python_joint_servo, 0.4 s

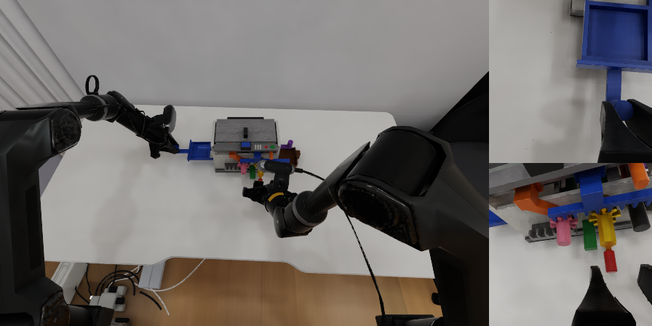R joints 49 130 -47 40 -41 8, 338 -46 82, 70 21 -68, 4 -97 -25, 39. L joints 6 146 -103 -39 56 110, 475 236 63, 6 -50 -86, -99 -12 0, 16. Camera 22 -2 684, 54 2 -84, 3 -100 0
right.servo_j([0.863, 2.261, -0.814, 0.699, -0.707, 0.131])
right.gripper.move(0.039)
left.servo_j([0.106, 2.548, -1.805, -0.676, 0.981, 1.919])
left.gripper.move(0.016)

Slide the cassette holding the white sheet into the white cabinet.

right.gripper.move(0.038)
left.servo_j([0.094, 2.544, -1.804, -0.683, 0.978, 1.914])
left.gripper.move(0.000)
